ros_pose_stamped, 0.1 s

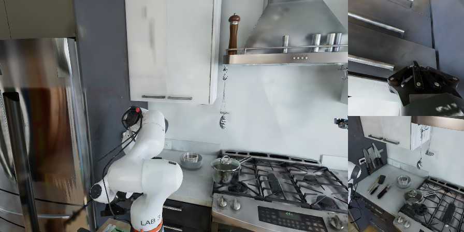R 377 393 -104, 72 8 -69, -27 95 -17, 1. Camera -510 -303 713, 91 35 -23, 36 -93 0
pose: {position: {x: 0.3770, y: 0.3930, z: -0.1041}, orientation: {x: -0.160, y: 0.904, z: -0.026, w: 0.395}}
gripper: {position: 0.0007}

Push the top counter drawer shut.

pose: {position: {x: 0.3949, y: 0.3970, z: -0.1095}, orientation: {x: -0.155, y: 0.894, z: -0.039, w: 0.419}}
gripper: {position: 0.0004}
